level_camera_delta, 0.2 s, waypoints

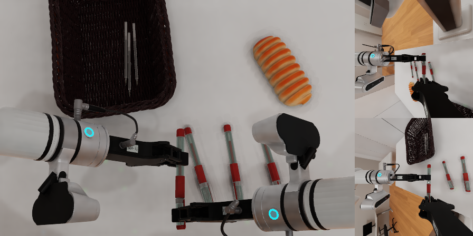R -1 708 63, -74 67 0, 67 74 4, 13. L -10 707 145, 75 67 1, -67 75 2, 12. Camera 848, -1 96 28, 100 1 0

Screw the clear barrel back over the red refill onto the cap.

R501501500496503544487 L498504498496497457488
